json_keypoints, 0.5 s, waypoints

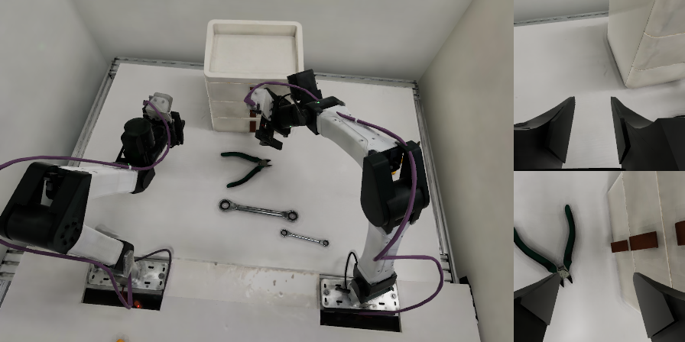R 409 -20 150, 22 73 -64, 97 -8 24, 88. L 408 240 151, 97 -14 -21, -15 -99 0, 41. Camera -123 -25 896, 46 2 -89, 8 -100 2
{"right": {"points": [382.9, -108.5, 226.7, 357.0, -16.0, 136.7, 461.7, -24.9, 162.4]}, "left": {"points": [292.2, 257.2, 176.4, 403.9, 209.9, 151.5, 412.8, 270.2, 151.4]}}

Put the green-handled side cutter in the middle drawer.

{"right": {"points": [370.5, -100.4, 174.1, 316.3, -26.4, 79.7, 423.2, -13.2, 90.8]}, "left": {"points": [292.2, 257.2, 176.4, 403.8, 209.6, 151.5, 412.8, 270.5, 151.4]}}
